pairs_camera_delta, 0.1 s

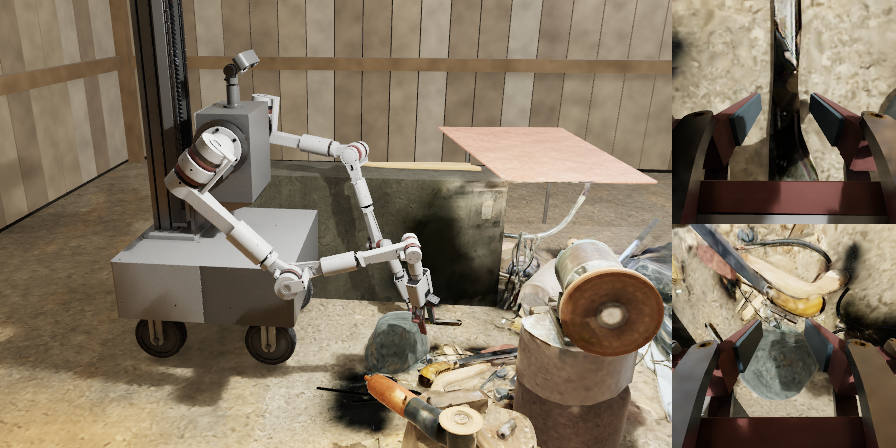R 284 313 1832, 24 84 49, -56 54 -64, 49. L 312 352 2229, 41 87 27, -11 34 -93, 55. Camera 1114, 0 -94 -34

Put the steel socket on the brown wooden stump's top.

R: position x=+0 y=+0 z=+0 grip=+1 | L: position x=+2 y=-22 z=-8 rotation rx=+0.1 ry=-1.0 rz=-0.3 grip=+1
